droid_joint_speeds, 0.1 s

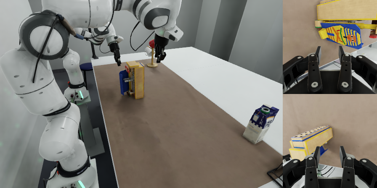R joints -8 -9 23 -105 28 105 19, 505 -142 364, 6 42 -90, -13 -89 -43, 41. L joints -9 -40 0 -155 -46 118 14, 352 231 220, 9 -65 -75, 0 -75 66, 40. Camera 146 -903 647, 28 80 -53, 95 -33 0

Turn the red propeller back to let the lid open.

[0.00, 0.01, 0.01, 0.01, 0.00, 0.00, 0.02, 0.07, 0.05, 0.00, 0.03, 0.12, 0.05, -0.12, -0.03, 0.08]
